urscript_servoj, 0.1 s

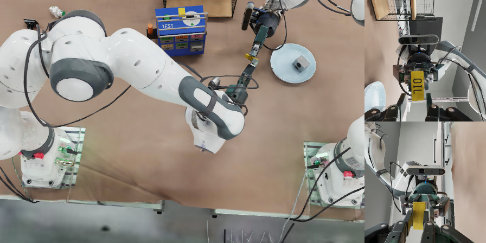R joints 8 47 12 -95 43 65 -57, 322 -195 181, -92 38 0, 0 0 -100, 19. L joints -65 44 -21 -104 128 99 124, 284 -196 181, 89 -46 0, 0 1 100, 29. Camera -250 19 1061, 34 2 -94, 6 -100 0
servoj([0.1455, 0.8198, 0.2088, -1.6510, 0.7471, 1.1358, -0.9958]) # right
rq_move(198) # right
servoj([-1.1427, 0.7752, -0.3587, -1.8145, 2.2307, 1.7316, 2.1665]) # left
rq_move(165) # left

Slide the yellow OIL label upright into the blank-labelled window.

rq_move(255) # right
servoj([-1.1394, 0.7865, -0.3500, -1.7902, 2.2487, 1.7575, 2.1849]) # left
rq_move(164) # left
